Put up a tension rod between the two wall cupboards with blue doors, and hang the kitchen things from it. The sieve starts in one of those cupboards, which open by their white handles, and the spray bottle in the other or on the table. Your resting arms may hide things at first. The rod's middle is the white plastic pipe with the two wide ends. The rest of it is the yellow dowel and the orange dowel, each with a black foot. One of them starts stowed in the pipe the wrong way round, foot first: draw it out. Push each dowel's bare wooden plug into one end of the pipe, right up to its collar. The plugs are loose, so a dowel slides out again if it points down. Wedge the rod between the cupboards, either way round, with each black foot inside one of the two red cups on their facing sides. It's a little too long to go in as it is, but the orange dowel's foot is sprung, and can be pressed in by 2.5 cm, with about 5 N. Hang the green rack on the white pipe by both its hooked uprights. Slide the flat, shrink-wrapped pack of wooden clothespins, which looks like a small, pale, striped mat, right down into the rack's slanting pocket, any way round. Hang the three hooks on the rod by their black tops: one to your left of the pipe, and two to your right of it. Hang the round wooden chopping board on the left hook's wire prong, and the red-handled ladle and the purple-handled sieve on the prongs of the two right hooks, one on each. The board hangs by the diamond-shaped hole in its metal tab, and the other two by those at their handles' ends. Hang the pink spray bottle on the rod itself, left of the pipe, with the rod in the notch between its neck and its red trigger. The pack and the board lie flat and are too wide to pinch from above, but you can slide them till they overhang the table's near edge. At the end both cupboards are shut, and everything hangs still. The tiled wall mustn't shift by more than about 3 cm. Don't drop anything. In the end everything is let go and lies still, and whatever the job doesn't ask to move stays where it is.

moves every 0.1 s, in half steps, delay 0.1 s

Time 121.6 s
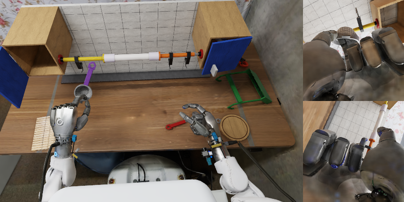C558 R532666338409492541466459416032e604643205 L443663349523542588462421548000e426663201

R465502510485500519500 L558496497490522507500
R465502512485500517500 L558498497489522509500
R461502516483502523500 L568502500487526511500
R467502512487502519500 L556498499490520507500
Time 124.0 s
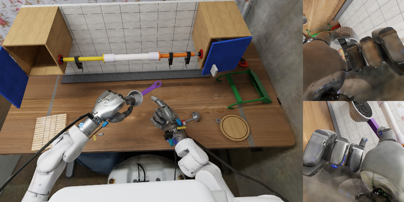C558 R504670354425463556505414450032e584666218 L484674349543576548516441579000e407665222

R496504500
R498504500
R498504500
R500504500
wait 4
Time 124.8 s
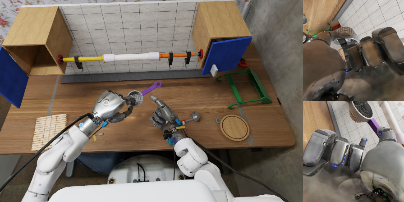C558 R503671355426463556505413450032e583667219 L484674348543576548516441579000e407665222

hold
R488494507502502500500
R477488515504504500500
R473482515
R479486511504502502500
R483488511
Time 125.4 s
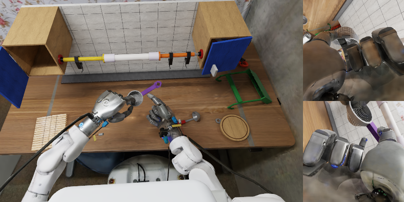C558 R499669357427462557504415448032e579669221 L484674348543576548516441579000e407665222

R486492509502502500500
R488490507
R488492507500502502500
R490492507
